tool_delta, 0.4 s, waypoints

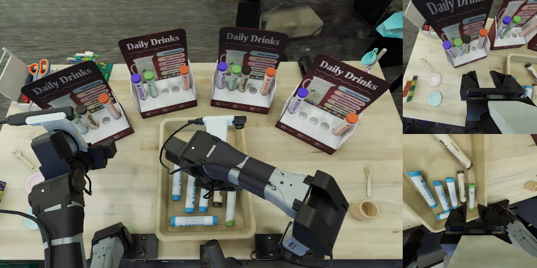R 59 733 167, 29 96 0, 95 -29 -11, 35. L -317 659 281, -10 71 70, 99 0 14, 49. Camera 844, -1 90 43, 100 2 0

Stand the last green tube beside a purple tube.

R461519479516499501499 L500500500500500500501
